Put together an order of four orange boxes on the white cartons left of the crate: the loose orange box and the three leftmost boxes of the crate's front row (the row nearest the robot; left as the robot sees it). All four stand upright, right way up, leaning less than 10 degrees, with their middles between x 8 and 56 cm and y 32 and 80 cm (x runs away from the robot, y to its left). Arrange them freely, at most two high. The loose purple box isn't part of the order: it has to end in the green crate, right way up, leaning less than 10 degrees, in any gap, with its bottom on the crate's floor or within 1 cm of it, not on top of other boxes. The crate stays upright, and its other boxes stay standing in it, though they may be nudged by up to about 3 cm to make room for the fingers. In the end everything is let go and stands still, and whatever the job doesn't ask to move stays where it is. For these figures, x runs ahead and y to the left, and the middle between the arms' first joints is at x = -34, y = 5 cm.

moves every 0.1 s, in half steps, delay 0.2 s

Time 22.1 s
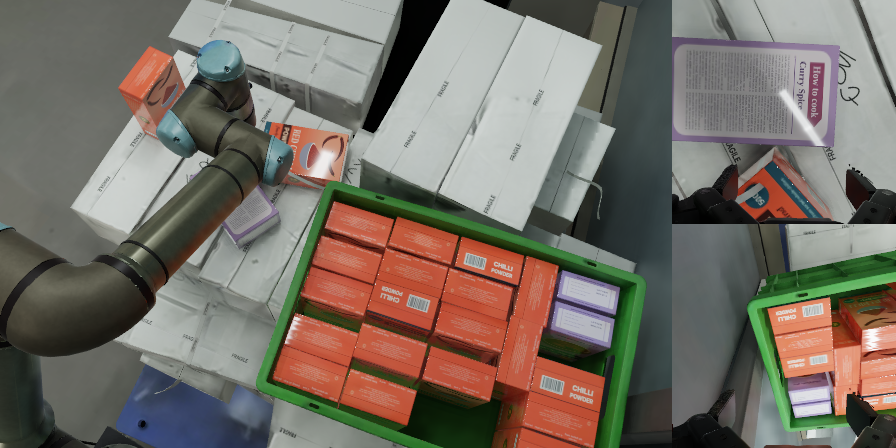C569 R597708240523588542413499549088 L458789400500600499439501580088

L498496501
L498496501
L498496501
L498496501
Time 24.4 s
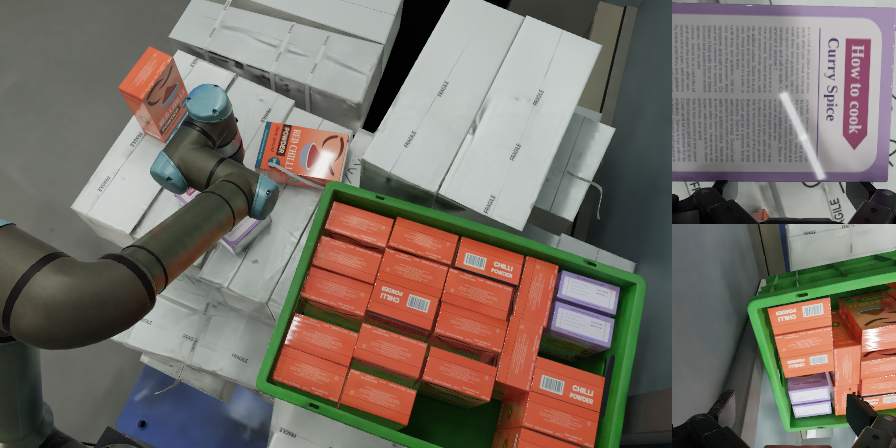C569 R597708240523588542413499549088 L444809393500600500423500563088

L450500466498466501500
L452502461500466500500
L452502459500466500500
L455502456500466500500
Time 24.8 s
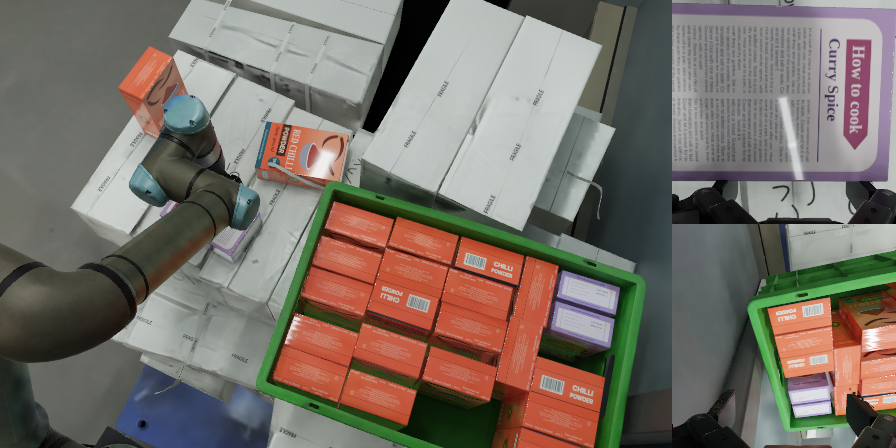C569 R597708240523588542413499549088 L435809387500600500411500545088

L458500454498466501500
L464502447498474501500
L470500445500482500500
L476502445500492500500
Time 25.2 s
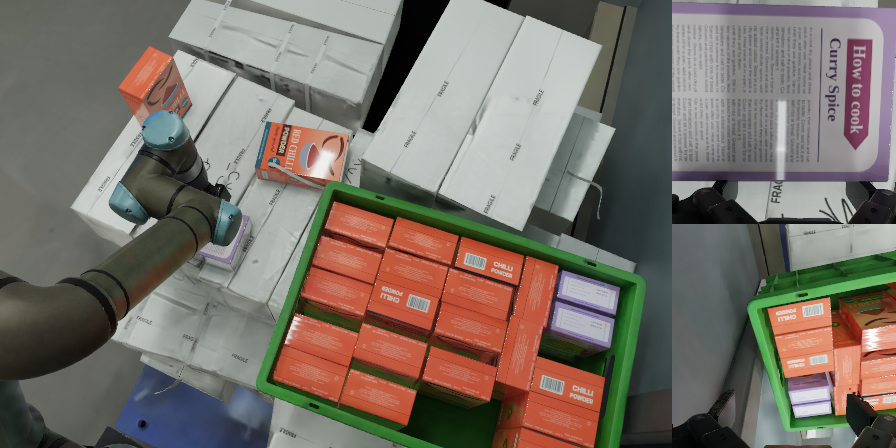C569 R597708240523588542413499549088 L427809379500600499403500526088

L481502447
L490500469
L499500486
hold
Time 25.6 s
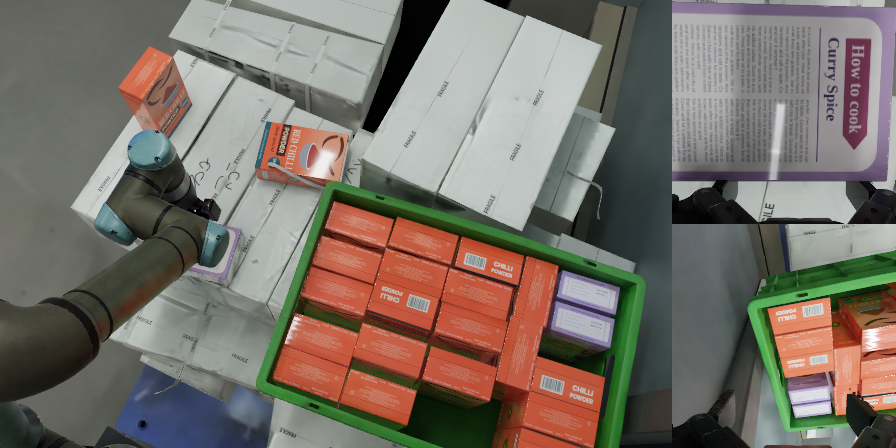C569 R597708240523588542413499549088 L423809370500600500403500523088

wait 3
L501478504
L504456509
L499420503504516505500
L493406492511532511500
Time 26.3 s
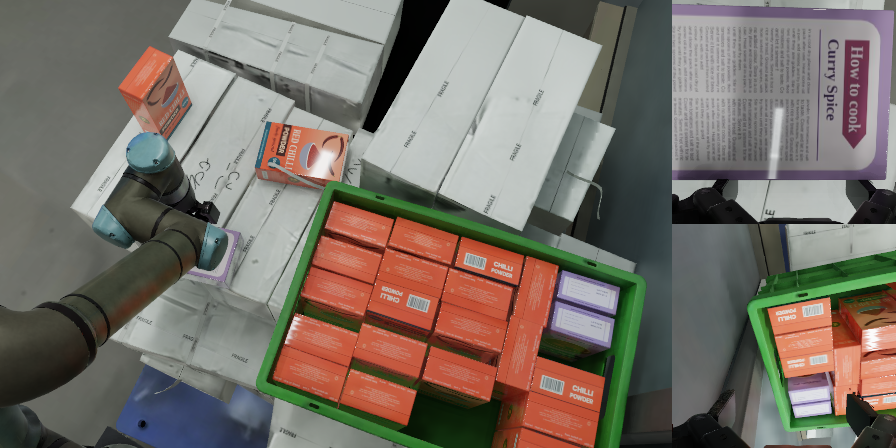C569 R597708240523588542413499549088 L424804371499600499403500524088

L485420478518558519500
L479452469520570524500
L477476464523580525500
L478480466525578525500
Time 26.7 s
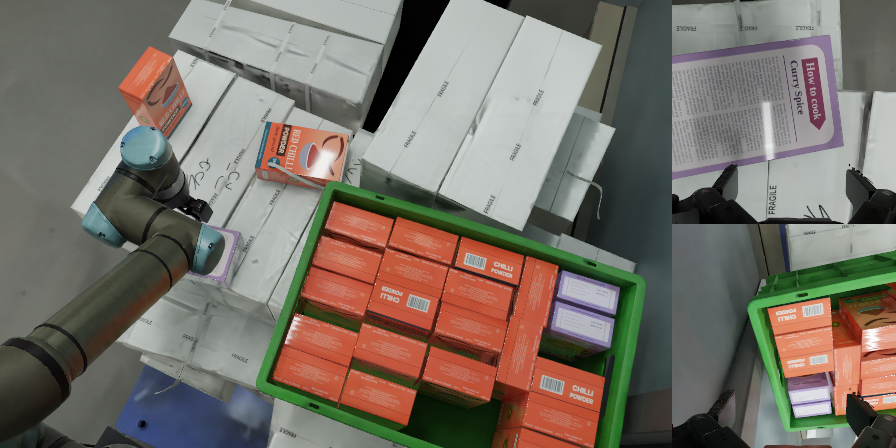C569 R597708240523588542413499549088 L421792367491599510415487550088

L479486463528578523500
L478488461530576522500
L478494459537576518500
L478496461540576514500
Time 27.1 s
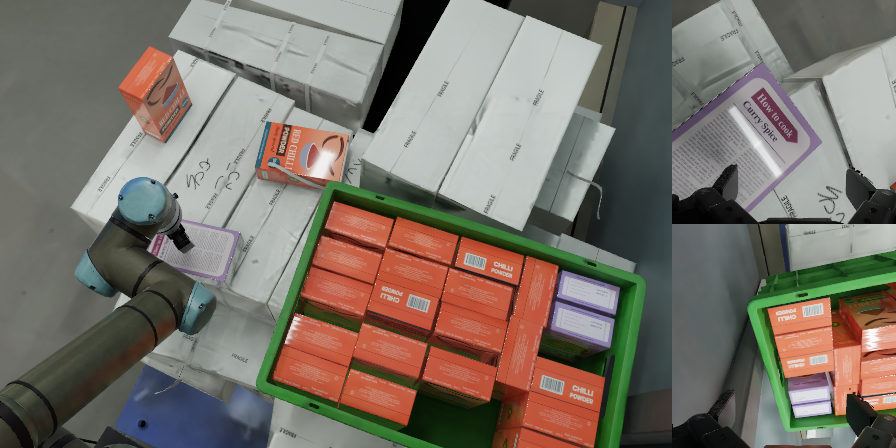C569 R597708240523588542413499549088 L417789360486594533452465580088

L479504459546574508500
L479506457547572505500
L479512459545566500500
L485508472530544501500
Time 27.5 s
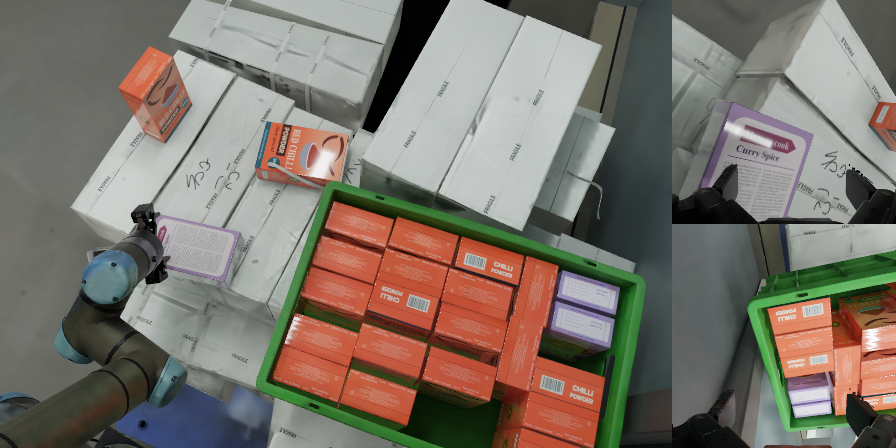C569 R597708240523588542413499549088 L413789352507577563498437578088

L487510473528540500500
L493504481522528500500
L486520475528540495500
L492514484521530494500
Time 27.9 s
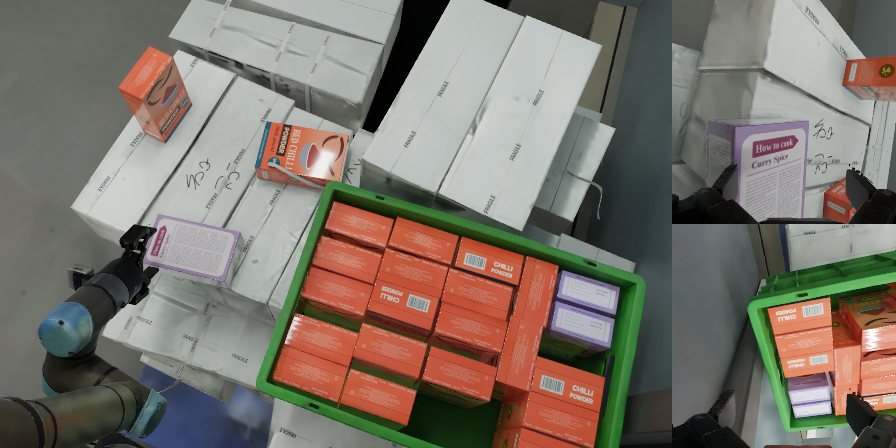C569 R597708240523588542413499549088 L411791347523566572515425564088

L484530470532546494500
L490536469534550489500
L485558467538556483500
L491548478527542481500
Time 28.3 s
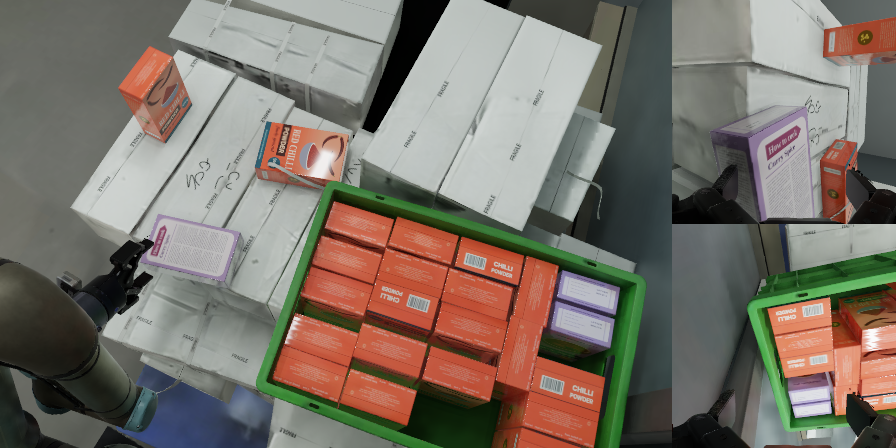C569 R597708240523588542413499549088 L409795343546550573525414543088

L492538484520532486500
L497518493510516494500
L497510499506506498500
hold
